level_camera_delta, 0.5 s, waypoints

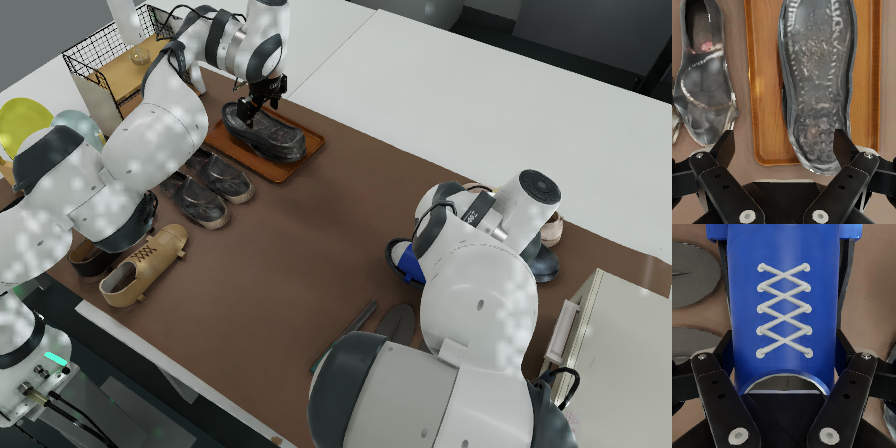R 253 868 515, -17 98 12, 55 -1 83, 72. L -183 803 937, -17 98 14, 63 0 78, 87. Camera 965, 0 80 60, 100 -1 0

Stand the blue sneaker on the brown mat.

R502502500499500500460 L500501500500501500501
